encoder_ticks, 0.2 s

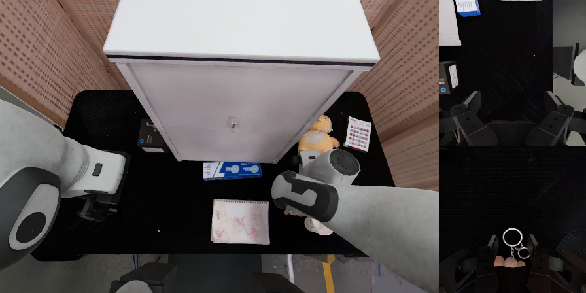R joints 12 15 -14 -150 13 164 -67, 423 -285 28, 0 0 -100, 14 -99 0, 40. L joints 0 -40 1 -154 0 112 45, 322 250 303, -4 -2 -100, -100 0 4, 85. Camera 263 -3 797, 37 2 -93, 8 -100 1
2183,2223,1891,339,2200,3920,1282,40,2049,1598,2057,293,2045,3325,2565,85

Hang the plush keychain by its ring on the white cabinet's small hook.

2175,2237,1902,344,2211,3930,1274,41,2049,1598,2057,293,2045,3325,2565,85
